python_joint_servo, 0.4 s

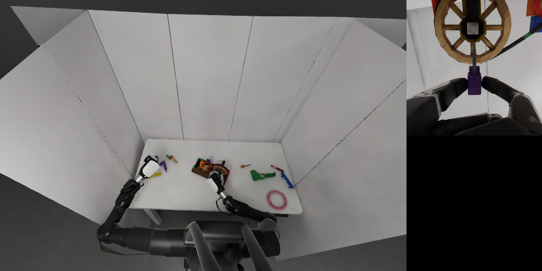R joints -18 -25 63 -23 -150 -1 35, 445 -64 164, 91 -42 -2, 42 91 6, 15, tips -7 132 175, -5 168 175, -9 119 109, -35 125 113, -59 129 105. L joints -9 67 -23 -1 88 3 32, 497 380 228, 91 24 -33, 34 -90 29, 33, tips 8 122 181, 8 178 179, 12 121 112, 39 124 115, 64 129 106. Camera -107 55 1200, 64 -1 -77, 1 -100 1
right.servo_j([-0.317, -0.438, 1.105, -0.394, -2.617, -0.022, 0.604])
right.gripper.move(0.015)
right.move_thumb(-0.007, 0.132, 0.175)
right.move_index(-0.005, 0.168, 0.175)
right.move_middle(-0.009, 0.119, 0.109)
right.move_ring(-0.035, 0.125, 0.113)
right.move_little(-0.059, 0.129, 0.105)
left.servo_j([-0.152, 1.164, -0.409, -0.015, 1.538, 0.050, 0.557])
left.gripper.move(0.033)
left.move_thumb(0.008, 0.122, 0.181)
left.move_index(0.008, 0.178, 0.179)
left.move_middle(0.012, 0.121, 0.112)
left.move_ring(0.039, 0.124, 0.115)
left.move_little(0.064, 0.129, 0.106)

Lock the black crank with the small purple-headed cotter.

right.servo_j([-0.346, -0.455, 1.157, -0.376, -2.607, 0.018, 0.632])
right.gripper.move(0.000)
right.move_thumb(-0.007, 0.131, 0.175)
right.move_middle(-0.009, 0.119, 0.108)
left.gripper.move(0.038)
left.move_index(0.008, 0.177, 0.179)
